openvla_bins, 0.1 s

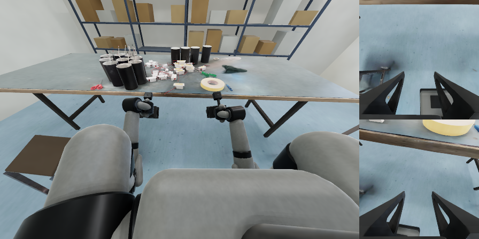R 208 -56 657, -10 -13 99, 99 -11 8, 60. L -178 -35 643, 0 9 100, 100 3 0, 67. Base. Camera 417, 1 -69 -72

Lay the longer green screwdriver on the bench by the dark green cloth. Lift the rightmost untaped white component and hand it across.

126 124 122 128 128 128 171 129 124 123 127 128 127 193 128 128 128
